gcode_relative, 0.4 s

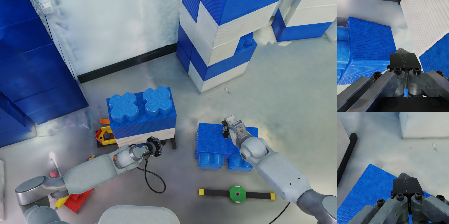R 566 -304 280, 64 22 -73, 47 -87 15, 0. L 483 -41 208, 48 -50 -72, 84 50 21, 0. Camera 52 -42 1570, 40 0 -92, 4 -100 2

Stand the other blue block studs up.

T1 G91 G1 X-6.5 Y-43.3 Z-12.1 A-6.4 B-4.2 C4.0 S0.0
T2 G91 G1 X11.5 Y-33.4 Z-28.2 A2.9 B-0.9 C-7.5 S0.0
